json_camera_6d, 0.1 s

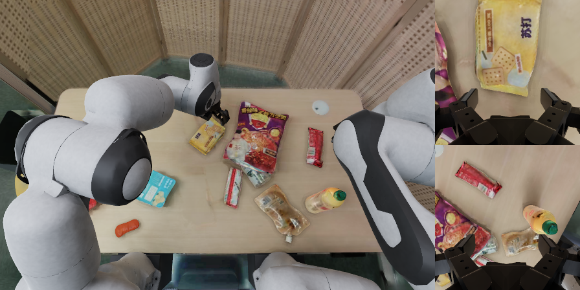R 348 27 650, 0 36 93, 36 87 -34, 85. L -16 -109 974, 9 42 91, -83 -47 30, 85. Camera 924, 0 -36 -93
{"right": {"position": [0.348, 0.027, 0.650], "rotation": [0.934, -0.333, 0.129, 0.357, 0.870, -0.339], "gripper": 0.085}, "left": {"position": [-0.016, -0.109, 0.974], "rotation": [-0.545, 0.781, -0.304, -0.834, -0.466, 0.297], "gripper": 0.085}}

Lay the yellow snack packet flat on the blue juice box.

{"right": {"position": [0.348, 0.027, 0.649], "rotation": [0.935, -0.332, 0.129, 0.356, 0.871, -0.339], "gripper": 0.085}, "left": {"position": [-0.011, -0.108, 0.979], "rotation": [-0.542, 0.783, -0.305, -0.834, -0.457, 0.309], "gripper": 0.085}}
